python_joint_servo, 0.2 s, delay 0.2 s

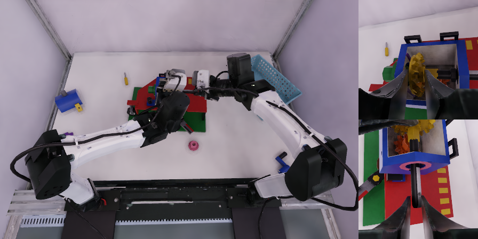R joints 19 85 69 -25 -43 -60, 350 -90 225, 31 83 -47, 90 -9 43, 13. L joints -58 95 67 9 -62 -3, 347 27 247, 99 8 -15, 5 -97 -23, 20. Camera -89 -10 837, 47 -2 -88, -2 -100 1
right.servo_j([0.327, 1.481, 1.205, -0.439, -0.748, -1.043])
right.gripper.move(0.013)
left.servo_j([-1.009, 1.656, 1.166, 0.148, -1.076, -0.060])
left.gripper.move(0.020)

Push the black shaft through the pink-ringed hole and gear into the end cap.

right.servo_j([0.361, 1.477, 1.198, -0.406, -0.843, -1.043])
right.gripper.move(0.000)
left.servo_j([-1.042, 1.633, 1.149, 0.107, -1.115, -0.099])
left.gripper.move(0.019)
